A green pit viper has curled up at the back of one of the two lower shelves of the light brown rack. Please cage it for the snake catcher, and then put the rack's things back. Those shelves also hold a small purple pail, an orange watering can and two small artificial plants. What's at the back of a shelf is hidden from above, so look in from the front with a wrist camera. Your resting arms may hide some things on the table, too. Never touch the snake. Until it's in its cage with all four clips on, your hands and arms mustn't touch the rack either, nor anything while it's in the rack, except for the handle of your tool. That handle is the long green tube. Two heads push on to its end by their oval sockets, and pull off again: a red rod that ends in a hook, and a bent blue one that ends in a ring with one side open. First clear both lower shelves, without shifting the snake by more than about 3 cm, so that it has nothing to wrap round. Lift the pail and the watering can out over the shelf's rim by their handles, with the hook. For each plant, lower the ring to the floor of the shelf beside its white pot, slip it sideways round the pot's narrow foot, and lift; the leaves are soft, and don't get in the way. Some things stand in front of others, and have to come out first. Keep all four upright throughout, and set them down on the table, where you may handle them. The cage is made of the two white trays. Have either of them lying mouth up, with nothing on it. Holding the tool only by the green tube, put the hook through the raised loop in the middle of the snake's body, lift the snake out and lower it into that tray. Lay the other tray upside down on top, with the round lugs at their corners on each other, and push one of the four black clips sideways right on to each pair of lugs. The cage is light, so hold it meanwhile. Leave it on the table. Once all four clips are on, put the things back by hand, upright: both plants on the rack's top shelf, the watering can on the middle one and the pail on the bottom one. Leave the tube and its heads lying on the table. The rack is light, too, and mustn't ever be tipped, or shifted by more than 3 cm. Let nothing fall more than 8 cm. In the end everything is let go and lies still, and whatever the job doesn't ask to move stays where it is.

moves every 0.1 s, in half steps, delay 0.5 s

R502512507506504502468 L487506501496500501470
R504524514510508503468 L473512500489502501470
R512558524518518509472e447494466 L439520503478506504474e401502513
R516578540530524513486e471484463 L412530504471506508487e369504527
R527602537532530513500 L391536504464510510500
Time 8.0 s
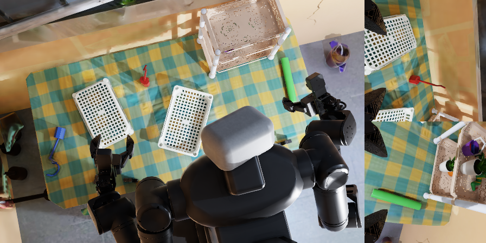C581 R605905341471583549587501550092e618852230 L443903303502556583600500498092e482838181

R527610537533530514500 L386538505462508508500
R517610534531528515500e496520528 L379536509462508510500
R513606535527526514500e493536554 L383538508460510509500
R507574527520518510500 L386540507460510509500
R501552517510512507500 L384540506460508509500
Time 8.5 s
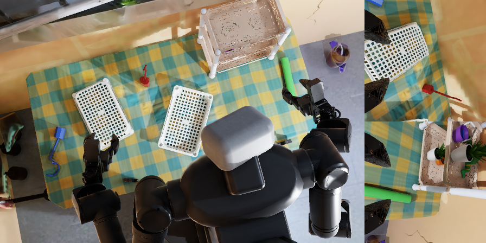C581 R607917352475565571593496536060e611853226 L428911302503573568600501494062e462838187

R501522511505506504500e522506523 L389540501462508508500
R499508504e543496510 L396538501462508508500
R494502498 L425528499473504507500
R493506496 L450516500484502506500
R499502498e522494502 L481510501492502500500
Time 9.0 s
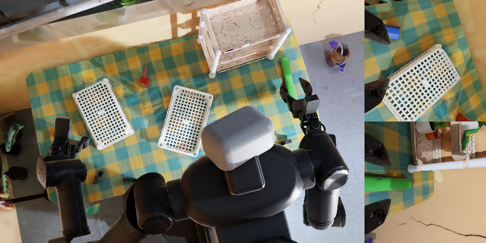C581 R611937360485544588599499517060e610857232 L398922302501593538599505485062e433835208

Re522494502 L493502502
R497502497
R496502499
R498502499
hold
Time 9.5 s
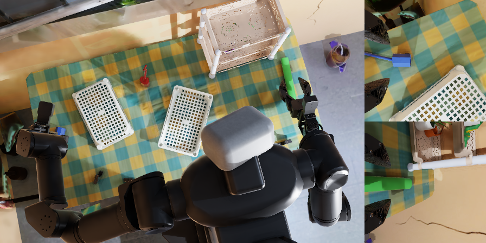C581 R611938361486543589599500515060e614857235 L382928302499598518598505480062e420829227

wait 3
L500506500
L500512500
Re533492508 L501530502
Re543488508 L503542505
R497504495 L505552506
R495504494 L504556507499500498500
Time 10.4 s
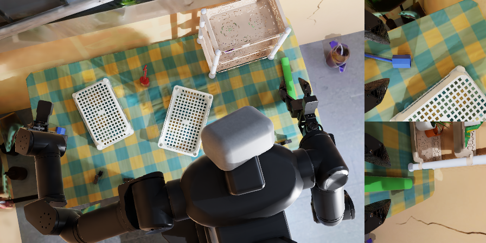C581 R611938360486544589599500516060e618856236 L382929302499598518598505480062e420830229

Re529492508 L504554507
Re535490510 L505550506
R497504495 L503536503501498498500
R495504494 L503524503
R501502496 L501510502501500498460
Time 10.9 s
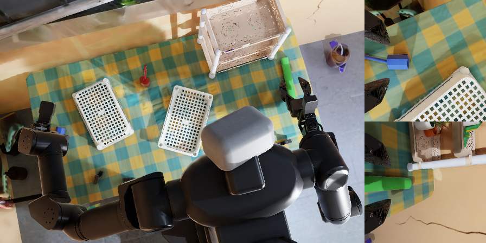C581 R611938361486544589599500516060e622855237 L381938304499598518598505479062e422834232

Re513496504 L503504503501500498460
Re513496504 L502502501500500500460
R499502498 L502502501500500500464
R499504498 L502502501500500500468
L502502501500500500468
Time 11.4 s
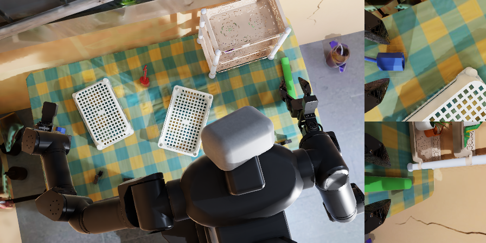C581 R611938361486544589599500516060e626854238 L382946304500598518598503480055e425838237

L502502501500500500468
R499504504
R498508506
R496520513 L502488499
R494530521 L502476499
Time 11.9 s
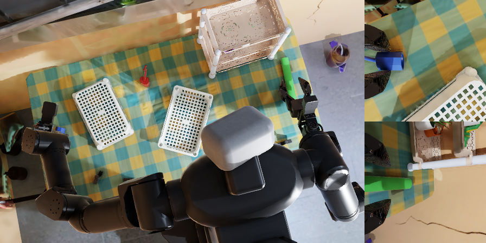C581 R611939361486544589599500516060e627854239 L382946305500598518598503480033e425838237

R493534525e495518544 L505446504504502501490
R494532527e497516547 L513422506506504502490
R496524520 L548422514516514509490
R496516513 L581432523527522514490
R496508505500500500460 L615444521532528511490
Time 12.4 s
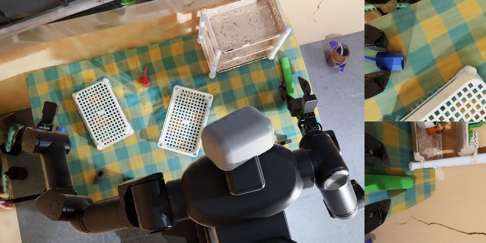C581 R611942363486544589599500516060e626855242 L382944304501598517598503480033e424837234

R496504501500500500460 L622446523536528512490
R498500499500500500460e513496506 L629446523535528514490
R498500499500500500467e515496506 L629448523535530514490
R498500499500498500471 L630448525535530514490
R498500499499498502471 L629452521535530514490
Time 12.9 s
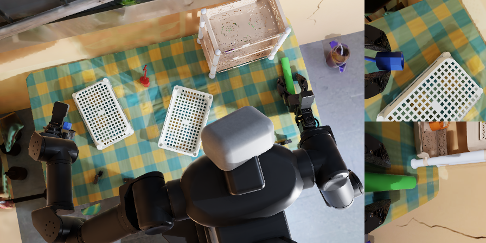C581 R610947367486544589599500516052e625858249 L397927310496594535593516468033e425832218

R500488500500500500471 L633452522536530512490
R500476500 L632456517532530511490
R493448488499496502490 L634460520534530512490
R491428474496492505490 L635464522534530512490
R474426438491484508490 L638476519533530514490
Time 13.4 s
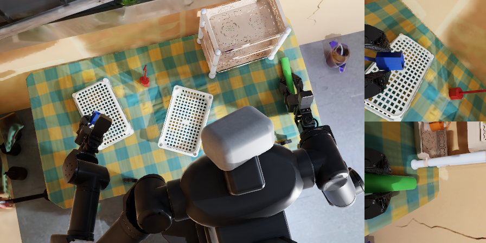C581 R610947367486544589599500516030e627857249 L428913318496575566578543455033e435831199

R460432409486478513490 L639478523535532514490
R451438390483474516490 L639494523533532514490
R449436389483472516490 L636500527535532514490
R443436394481470515490 L640506528538532513490
R438434403481470515490e542416470 L638508527537532515490
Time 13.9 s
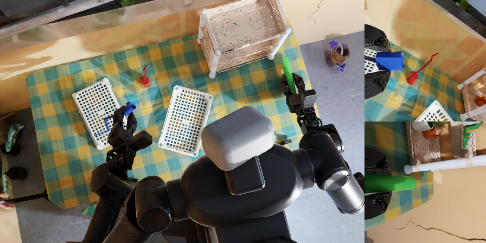C581 R606933359477547585597506523030e637846241 L464901326509547588556571457033e439832195

R426428418480468517490e537426486 L635508529535532514490
R420424431480468519490 L635506531537530515490
R410418445479466521490 L634506533539530515490
R404418449479464521490 L635506531537532515490
R417440476487474515490 L626504532535530516490
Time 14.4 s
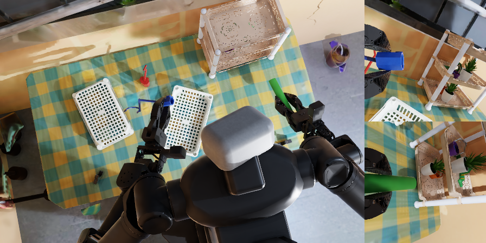C581 R590918333449555567586526544030e652827233 L499900333531518593532590472033e445845206

R434466500494486507490e506518529 L622504531535528516490
R456484508497494503490e496526515 L589502524526520510490
R471488513 L558502517515514506490
R488496507 L524504509507506504490
R495498503 L507500504
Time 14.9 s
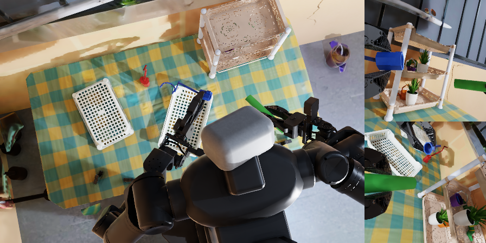C581 R570902322427554542568546557030e660817237 L529901339553495585515599496033e455858220

hold
hold
hold
hold
R496498501
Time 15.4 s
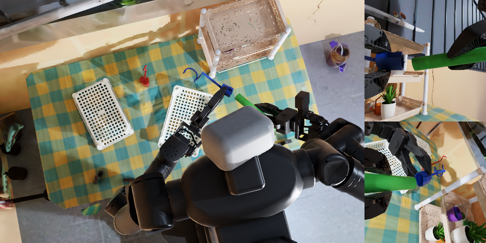C581 R564900323426554540566548558030e660820241 L543901342563487577510599509033e462863232

R495498503
R490496507
R486496513502498501490
R482494513
R485498510
R486498504
R489498501
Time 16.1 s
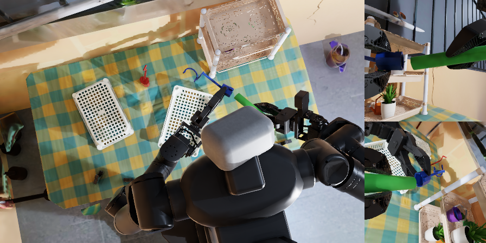C581 R564900324426554540566548558030e660821242 L543901342563487577510599509033e462863232

R490496499501498502490
R492496500501494502490
R498502506504486507490
R501506513507478512490
R501508513506476514490
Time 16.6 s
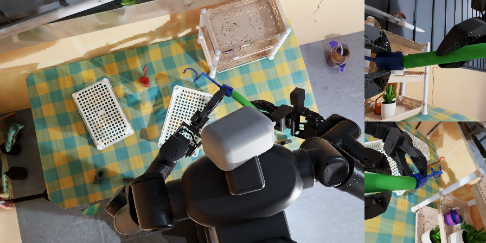C581 R560900326425553540565548559030e660823244 L543901342563487577510599509033e462863232

R500508515505476512490
R499506510504484507490
R498504506503490505490
R499502502501494504490
hold
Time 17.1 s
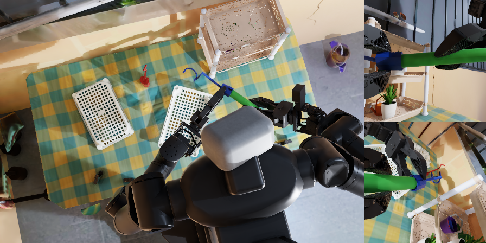C581 R560901328415545529551550570030e660826250 L543901342562487577510599509033e462863232

hold
hold
hold
R495498503
R491500504
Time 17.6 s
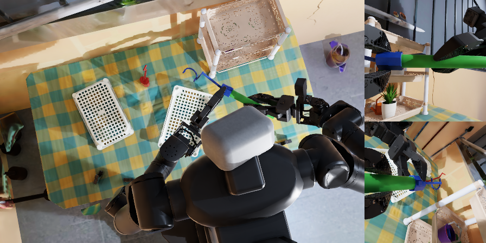C581 R560902330412541524544551574030e660828254 L543901342562487577510599509033e462863232

R481500509
R473500515 L505498497
R468500518
R470500518
R478500512
R485500508
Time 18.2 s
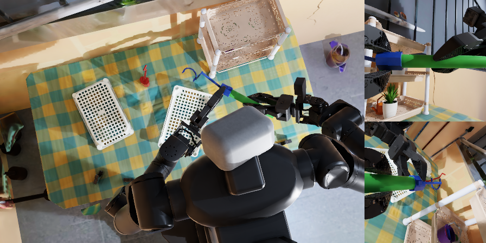C581 R558902330412541524544550575030e659830256 L542901343562487577509599509033e462863232

R493500504
R495500503 L503500497
L506498495
L506498495
L506498495
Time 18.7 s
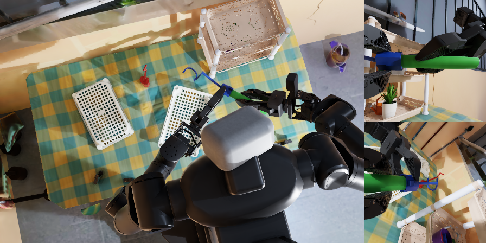C581 R553902334412541524543550575030e657834259 L542901343562487577509599509033e462863232

L506498495
L506498495
L506498495
L506498495
L506498495
L506498495
L506498495
L506498495
R502498499 L506498495501502498533
R505498497 L506498495501502498533
R505498497 L502500499500500500530
L493502504499498502514
L485504496
L477508485
